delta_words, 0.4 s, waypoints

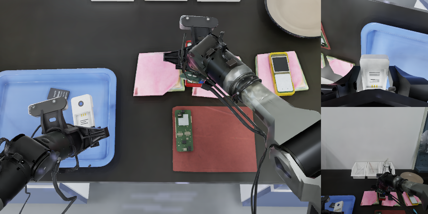R 81 762 436, -2 89 46, -100 -4 3, 48. L -177 741 234, 19 87 45, -95 28 -13, 47. Camera 854, -1 93 38, 100 1 0

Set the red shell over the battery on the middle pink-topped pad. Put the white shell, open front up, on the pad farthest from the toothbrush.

R right 45 up 1 near 2 tipaway 2 cw 1 close 45 L right 27 up 30 away 6 ccw 3 tipright 10 close 43
